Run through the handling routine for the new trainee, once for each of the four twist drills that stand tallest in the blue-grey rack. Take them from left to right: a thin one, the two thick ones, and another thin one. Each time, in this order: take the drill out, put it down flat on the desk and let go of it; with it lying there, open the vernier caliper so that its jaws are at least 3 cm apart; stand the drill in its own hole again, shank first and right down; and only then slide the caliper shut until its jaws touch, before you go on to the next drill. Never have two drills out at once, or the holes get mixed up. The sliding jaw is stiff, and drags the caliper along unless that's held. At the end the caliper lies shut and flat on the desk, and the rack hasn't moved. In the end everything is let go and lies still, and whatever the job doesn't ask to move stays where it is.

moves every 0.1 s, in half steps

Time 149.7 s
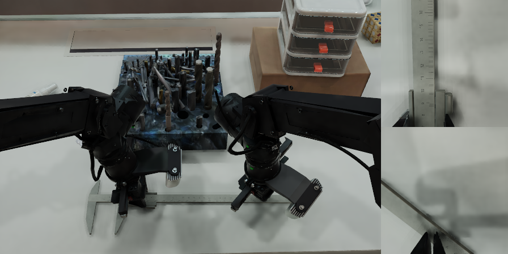C549 R535680362514599506434514426005 L477682362528596498501498400029

R527516492495500492500 L458500497
R527516492495500492500 L462502498
R525516492495502490500 L466502496
R525516490493502490500 L466500496
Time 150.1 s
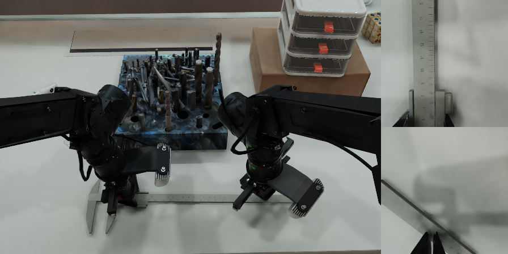C549 R536680362513599506434513426005 L473682362530595498501498400029

R525516490493502490500 L464500496
R523516489493502490500 L466502496
R523516489493502490500 L472502494
R523516487493500490500 L472502494500500506490
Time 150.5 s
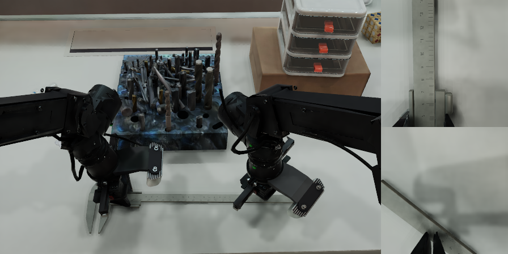C549 R536680362513599506434513426005 L470682362531595498501498400029

R523516489493500490500 L470502494500500506490
R523516489493502490500 L470502496500500506490
R523516487493502490500 L476500494500500506490
R523516487493502490500 L480500495500500506490
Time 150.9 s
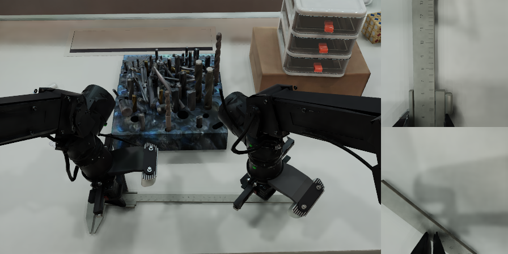C549 R536680362513599506434513426005 L468682362531595499501499400029

R523516489493500490500 L482502495498498506490
R523516487493500490500 L484502495498500506490
R523516487493502490500 L484500495498500506490
R523516489493502490500 L484500497500500506490
R523516487493502490500 L488502497500500506490
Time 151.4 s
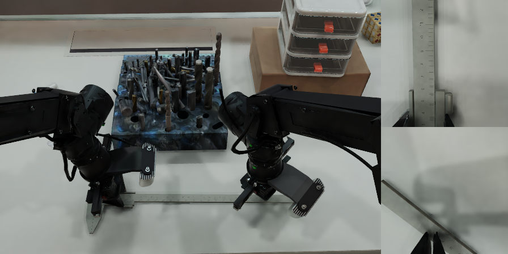C549 R536680362513599506434513426005 L467682362531595499501498400029

R523516487493500490500 L492500497
R523516489493500490500 L492500497
R523516487493502490500 L492500497500500504528
R523516487493502490500 L492500497500500504528
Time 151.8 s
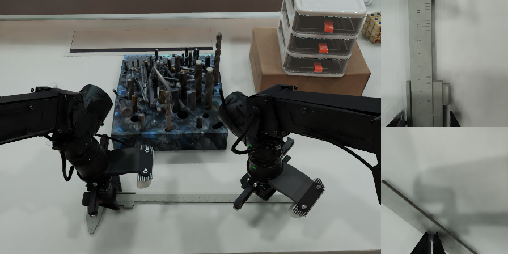C549 R536680362513599506434513426005 L464682361526597498501498400046

R523516487493502490500 L506500498500500496518
R523516487493500490500 L516500503501500492500
R525504488493500490500 L512488503500500494500
R529492488493502490500 L504478500
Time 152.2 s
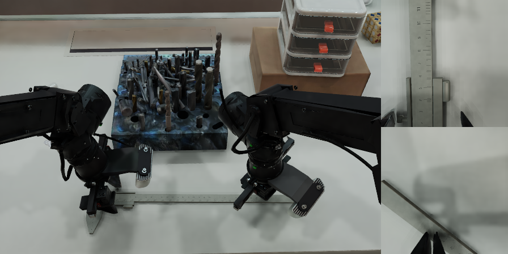C549 R536680362513599506434513426005 L464681361527596498501498400056

R539460488493502490500 L492452499
R543426491495500490500 L482426499
R540404495497498492500 L476414498
R541404491497498492500 L476416496
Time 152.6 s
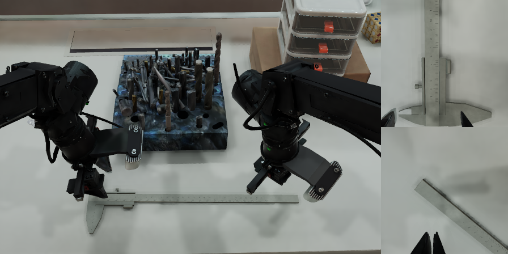C549 R541667363514599505433514427005 L460667362527596500502499400056

R537426486495498492500 L482436493
R531444486495498492500 L486452493
R521470487494498494500 L494476494
R515486489494498494500 L500490496
